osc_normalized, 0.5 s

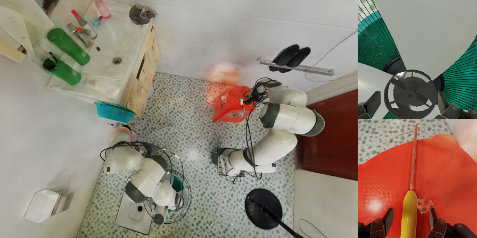R 545 -567 467, 19 35 -92, 87 -49 0, 60. L -384 129 355, 0 0 -100, 49 87 0, 89. Camera 66 -2 1543, 23 5 -97, 6 -100 -4

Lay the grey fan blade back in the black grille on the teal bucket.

[-0.081, -0.142, 0.368, 0.000, 0.000, 0.000, -0.35, 0.001, -0.003, 0.402, -0.003, -0.002, 0.000, -1.00]
